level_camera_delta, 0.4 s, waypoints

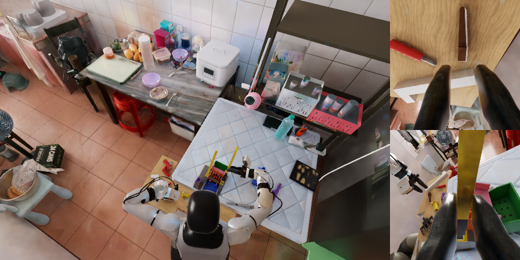R 208 1036 464, -92 22 31, 38 53 75, 14. L -158 1143 349, -9 100 1, -25 -1 -97, 25. Camera 1199, 1 82 57, 100 -2 0

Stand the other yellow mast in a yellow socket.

R497503495501500499486 L500500500500501500501
